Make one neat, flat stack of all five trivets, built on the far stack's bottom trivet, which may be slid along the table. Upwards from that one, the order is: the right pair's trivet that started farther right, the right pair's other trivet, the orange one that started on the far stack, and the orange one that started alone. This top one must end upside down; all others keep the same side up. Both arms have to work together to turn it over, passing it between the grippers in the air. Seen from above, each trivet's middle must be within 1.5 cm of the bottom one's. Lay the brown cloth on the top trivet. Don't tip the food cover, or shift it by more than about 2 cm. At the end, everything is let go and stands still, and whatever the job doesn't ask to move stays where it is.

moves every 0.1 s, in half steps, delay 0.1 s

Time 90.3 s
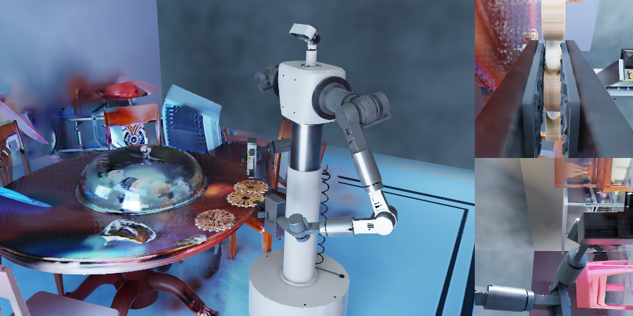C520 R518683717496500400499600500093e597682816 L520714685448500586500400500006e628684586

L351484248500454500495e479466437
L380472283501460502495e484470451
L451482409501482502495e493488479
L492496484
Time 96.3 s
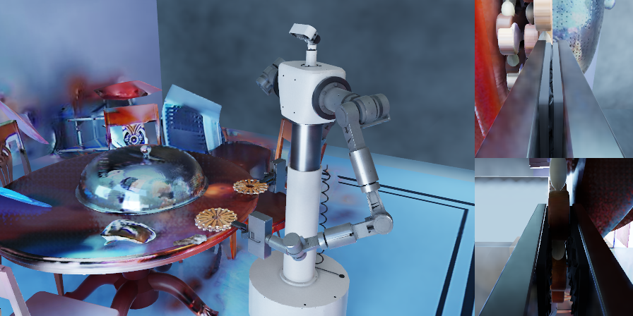C520 R532719756434500424500600500006e626656830 L496716647428500570500400500000e624682581

R500476500 L510492491
R502486499 L510496491
R502486499 L504494494
R500482500 L503492497
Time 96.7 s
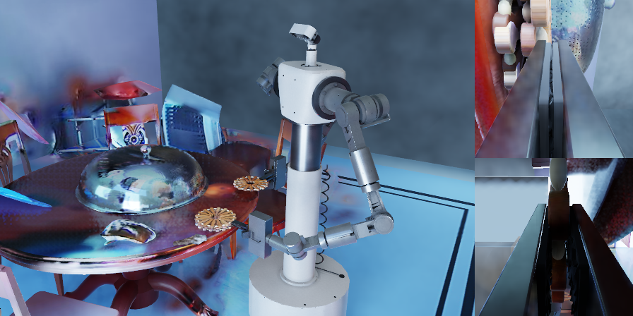C520 R532715756434500424500600501006e628653830 L498715646428500570500400500000e624681580

R500484500 L503494497
R500488500 L503494497
R500486500 L503494497
R502486499 L503496497
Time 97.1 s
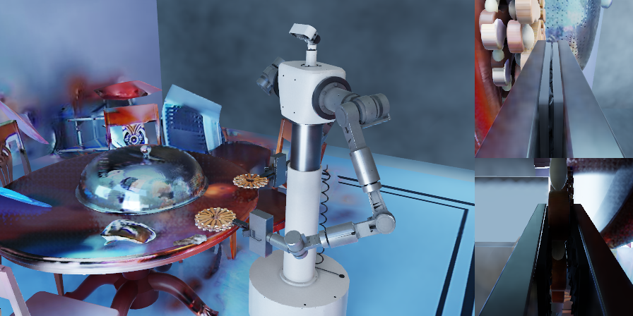C520 R532712756434500424500600501006e630651831 L498713646428500570500400500000e625680579

R502490499 L501496497
R500484500 L503488495500500500540
R500478500 L506478494500500500540
R500476500 L508474493500500500540
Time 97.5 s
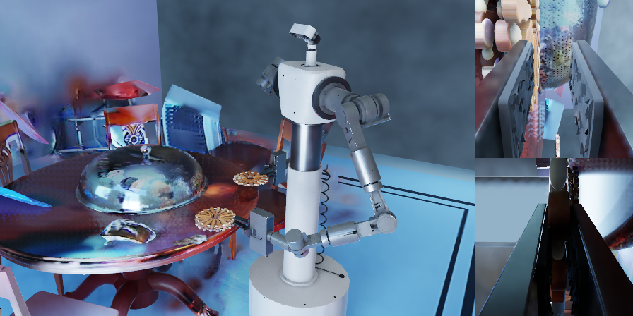C520 R532709756434500424500600500006e631649831 L499710645428500570500400500039e627679578

R500474500 L508476491500500500518
R502486499e504492513 L504488494500500500505
Re499498511
hold
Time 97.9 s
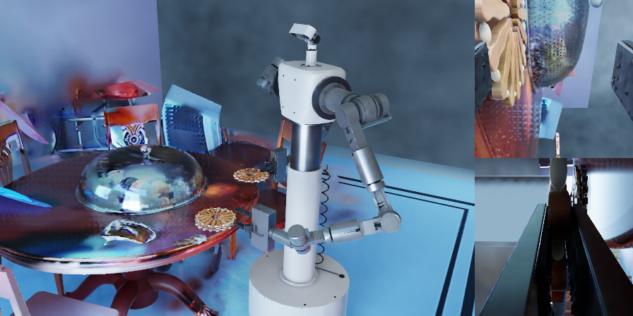C520 R532706756435500424500600500006e632647833 L500707644429500570500400500056e628677575

hold
hold
R490492489503494508495e491512505
R467474458513482532495e468546517
R444454428525468561495e434586530
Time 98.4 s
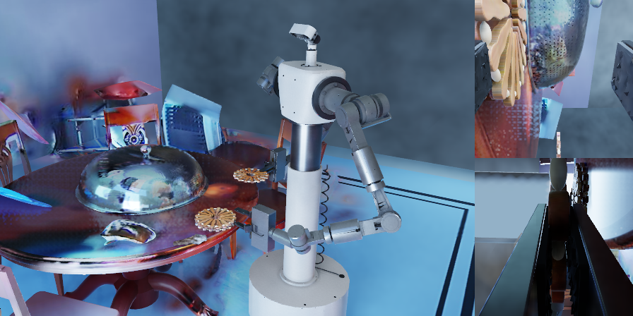C520 R529703752439497421490599504006e627653835 L500707644429500570500400500056e628677575

R429438408535460585495e398614542
R424434405543458606495e368624546
R426438417545462616495e347618542
R425446434545470616495e340600538
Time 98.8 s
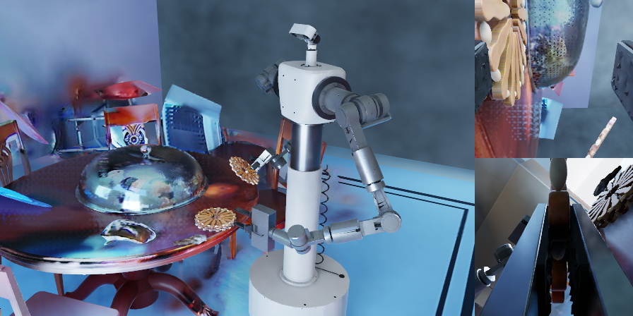C520 R515690733471491405423561517006e605673843 L500707644429500570500400500056e628677575

R429456452539480605495e351576533
R439466470530486585495e377550524
R461478483517492551495e422528513
R484494495506498519495e472510505
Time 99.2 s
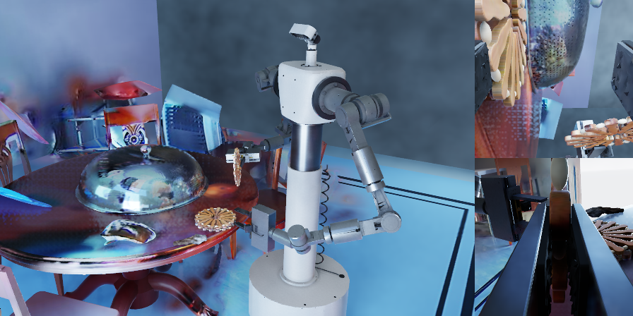C520 R502683726486500401401502514006e581686848 L500707644429500570500400500056e628677575

hold
hold
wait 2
L501498502e497500499
L497496505503502497500e494502500
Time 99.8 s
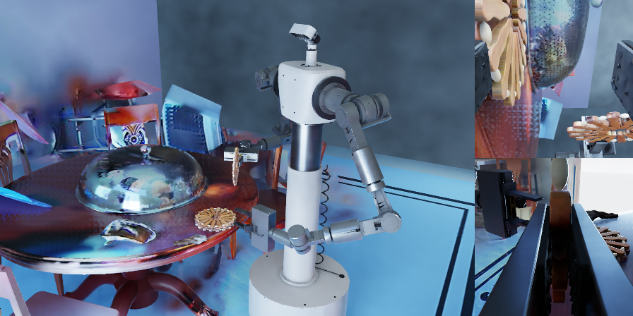C520 R502683726486500401401499514006e578687848 L500707644428500570500400500056e628677575

L496494512509504495500e486504503
L491490518513508494500e480506504
L489486525516510491500e475508506
L489482529518510490500e471508508
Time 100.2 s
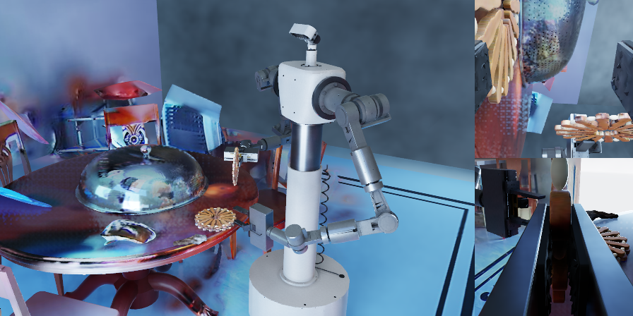C520 R502683726486500401401499514006e578687848 L499705647432498573494401491056e624678576

L488480533521514487500e467510509
L487476536522516484500e460510511
L486474540523518482500e455510511
L487474544525520479500e451508510
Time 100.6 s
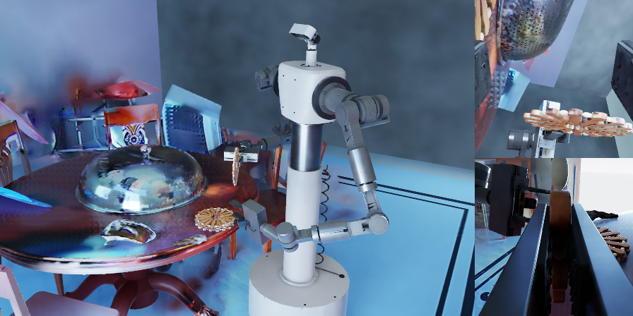C520 R502683726486500401401499514006e578687848 L497701653439493579482404478056e617680578

L487470549524522477500e447508511
L489470550523524473500e443506513
L489470550520526472500e439504514
L492470551520528472500e437502514
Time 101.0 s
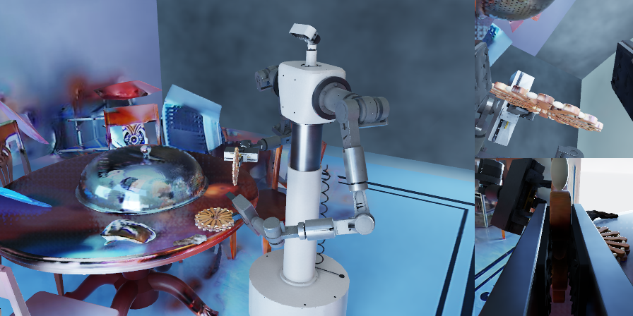C520 R502683726486500401401499514006e578687848 L494696664451489587458416466056e606682580

L495470550518528471500e435500515
L495470550515530468500e435496515
L497470549512530467500e434494516
L501472548510530465500e434492516
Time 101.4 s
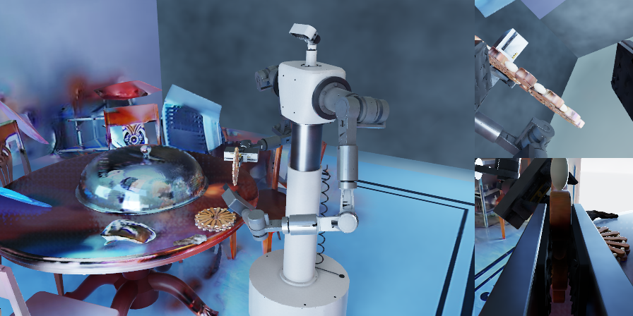C520 R502683726486500401401499514006e578687848 L494690674468488594432434468056e593681584

L502474546508530466500e434488516
L503476541503530465500e436486517
L504478539499528466500e438484516
L508478535498526469500e444484514
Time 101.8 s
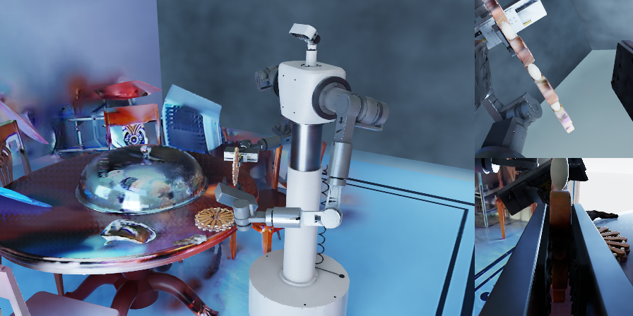C520 R502683726486500401401499514006e578687848 L494684684488491599409460485056e578678587

L508482529496524470500e447482513
L507484527494524470500e448482515
L506486523493520473500e452482514
L507486521492518475500e460482511
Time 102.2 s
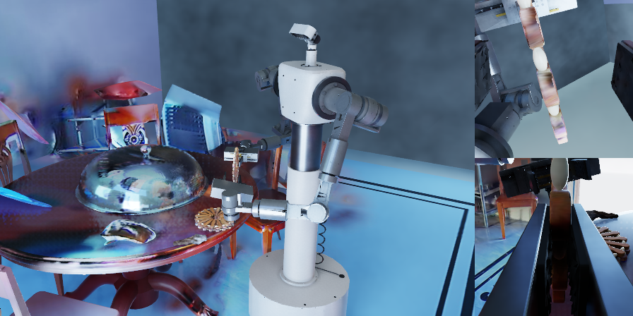C520 R502683726486500401401499514006e578687848 L496682690502495600402480501056e569675590

L508490516491516478500e463484510
L504492513492512484500e470486510
L503492509494510487500e477488508
L504494505496508489500e483490506
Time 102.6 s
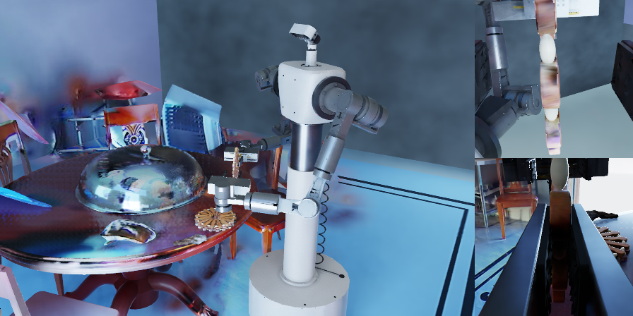C520 R502683726486500401401499514006e578687848 L497680693513500599401497513056e562672592

L501498504498504494500e491494503
Le498498501
hold
hold
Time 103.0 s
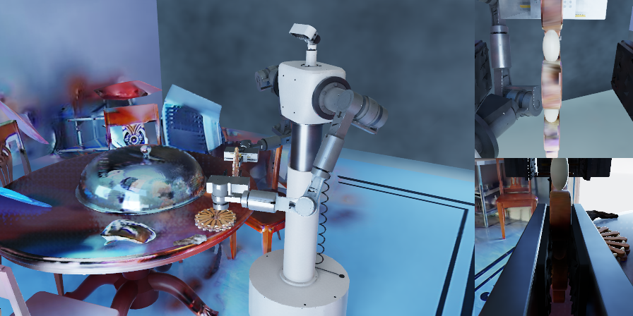C520 R502683726486500401401499514006e578687848 L498679693515500599401500515056e560671593

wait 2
L500500500500500500460
L500500500500500500460
L500500500500500500463
L500500500500500500479
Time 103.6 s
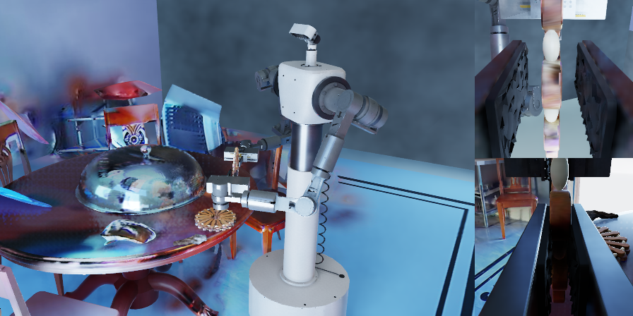C520 R502683726486500401401500514006e578687848 L498679693514500599401500514006e560671593

L500500500500500500495
L500500500500500500495
L500500500500500500495
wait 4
R499500503500500500540
R501498504500500500540
R501500502500500500540
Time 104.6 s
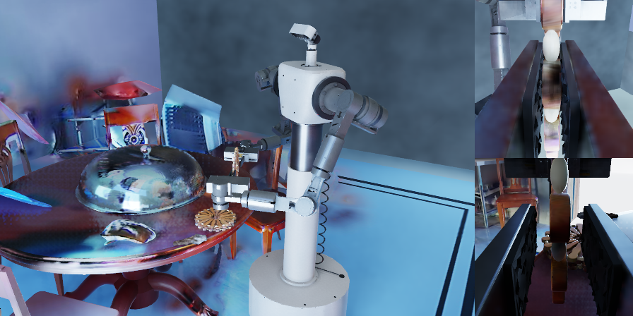C520 R502683726486500401401500514044e578687849 L497680693514501599401500514006e560671593

R500502500500500500540
R500500500500500500537
R500500500500500500516
hold
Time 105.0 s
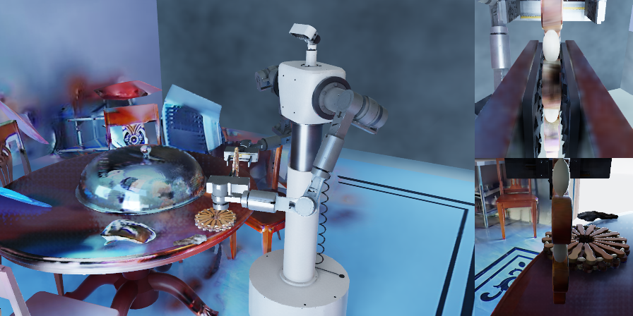C520 R502683726486500401401499514092e578686849 L497680693514501599401500514006e560671593

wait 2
Le502500499
L499500498501498504495e508502497
L496502495503494509495e513506496
L495506491507490515495e521510493
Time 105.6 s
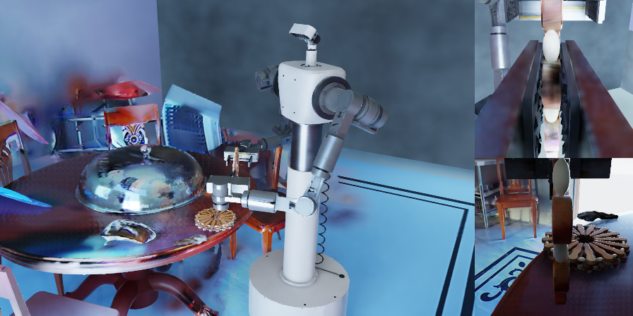C520 R502683726486500401401499514093e578686849 L497680693513500599401497513006e561672592

L494508489508488516495e525512492
L491510486506486519495e529514492
L490510482508484525495e533516491
L491512480507482527495e539518489
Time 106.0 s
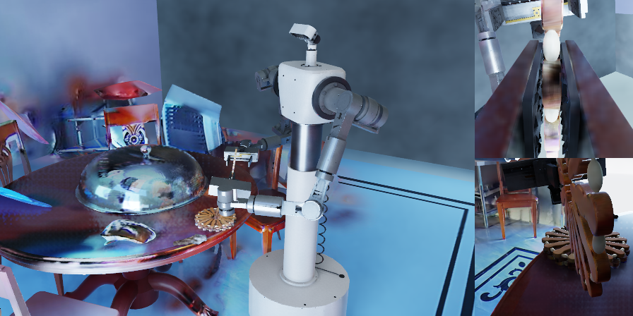C520 R502683726486500401401499514093e578686849 L496681691505496600402483504006e566674591

L490514476505478528495e544518487
L489518472504476532495e549518488
L489520468502474533495e551518487
L491522465501474534495e554516486
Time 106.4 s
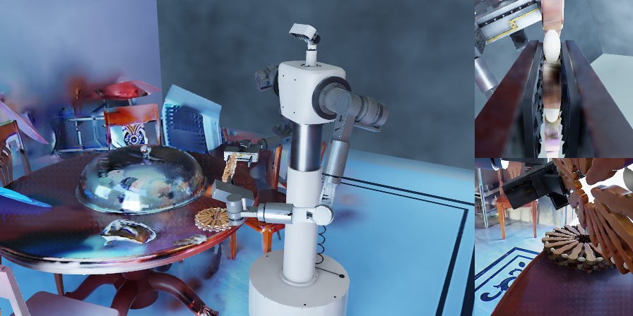C520 R502683726486500401401499514093e578686849 L493684686490492599409460487006e576678588

L491524461499472534495e557514487
L492526456495470535495e559514487
L495528453492470534495e561512486
L497530453490470533495e561508486
